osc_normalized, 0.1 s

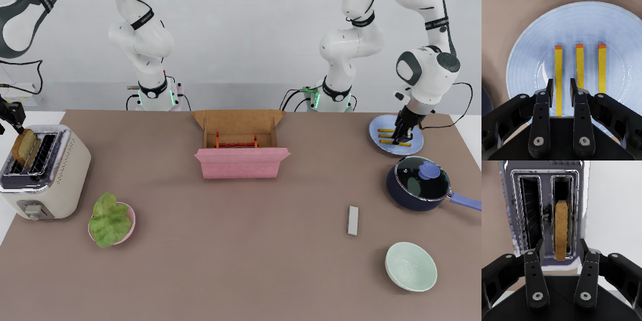R 501 -655 261, 1 -3 -100, 4 -100 3, 48. L 324 561 30, 1 -1 -100, -98 18 -1, 26. Camera 1052 -32 900, -58 1 -81, 0 100 2

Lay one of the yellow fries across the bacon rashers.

[0.000, 0.000, 0.000, 0.000, 0.000, 0.000, -0.10, 0.000, 0.000, 0.000, 0.000, 0.000, 0.000, 0.41]
